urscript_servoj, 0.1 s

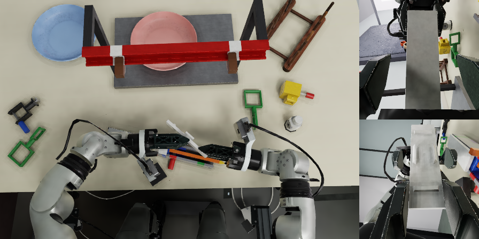R joints -37 -41 12 30 78 79 57, 275 -72 115, 18 98 5, 12 3 -99, 34. L joints -59 43 -59 27 56 -51 35, 293 -27 117, 8 -100 -2, 12 3 -99, 69. Camera 136 -21 830, 28 1 -96, 2 -100 0
servoj([-0.6522, -0.7147, 0.2053, 0.5307, 1.3602, 1.3710, 1.0024]) # right
rq_move(161) # right
servoj([-1.0378, 0.7452, -1.0271, 0.4742, 0.9776, -0.8894, 0.6134]) # left
rq_move(62) # left

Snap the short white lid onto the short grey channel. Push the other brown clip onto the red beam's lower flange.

rq_move(255) # right
servoj([-1.0316, 0.7525, -1.0243, 0.4578, 0.9654, -0.8794, 0.5990]) # left
rq_move(173) # left
